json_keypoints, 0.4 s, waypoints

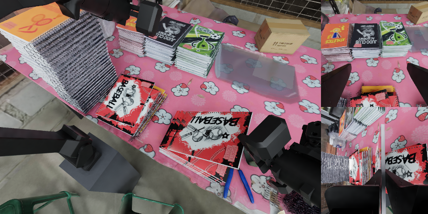R 221 -58 199, 44 68 -59, 4 -66 -75, 3. L 354 305 298, 78 -1 -62, 0 -100 1, 86. Camera 34 41 516, 44 28 -85, 52 -85 -1
{"right": {"points": [168.7, -139.6, 269.1, 220.7, -49.9, 207.5, 221.6, -65.3, 190.2]}, "left": {"points": [260.7, 306.2, 373.0, 354.2, 252.1, 298.6, 354.5, 358.1, 297.5]}}

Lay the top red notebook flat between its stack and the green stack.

{"right": {"points": [195.7, -126.6, 304.6, 247.5, -38.4, 241.1, 248.3, -51.8, 226.3]}, "left": {"points": [260.4, 306.1, 373.4, 354.2, 252.1, 299.2, 354.5, 358.1, 298.1]}}
